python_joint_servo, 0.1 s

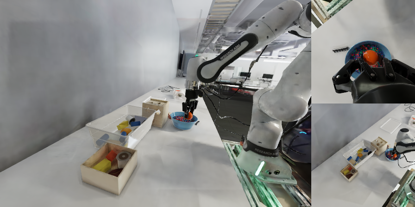R joints -7 -24 -16 -159 -9 135 17, 331 -136 88, -2 1 -100, 52 85 0, 49. Camera 358 622 366, 24 -93 -28, -96 -27 8
arm.servo_j([-0.121, -0.422, -0.286, -2.779, -0.154, 2.349, 0.292])
arm.gripper.move(0.049)

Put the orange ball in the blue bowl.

arm.servo_j([-0.134, -0.412, -0.292, -2.818, -0.173, 2.422, 0.294])
arm.gripper.move(0.008)
